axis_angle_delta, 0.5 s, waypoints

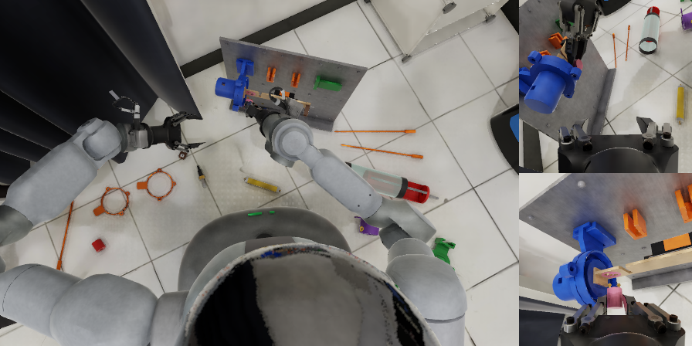R 508 28 317, 60 32 -73, -23 -80 -55, 22. L 444 174 292, 24 -75 -62, -92 3 -39, 71. Camera 123 19 1268, 18 -1 -98, -6 -100 0

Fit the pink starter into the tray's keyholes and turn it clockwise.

right position: 0.3 0.2 0.6; rotation: 0.87 -0.48 -0.09 0.7; gripper: 0.0
left position: 0.0 0.0 0.0; rotation: 0.13 -0.61 -0.78 0.4; gripper: 7.1
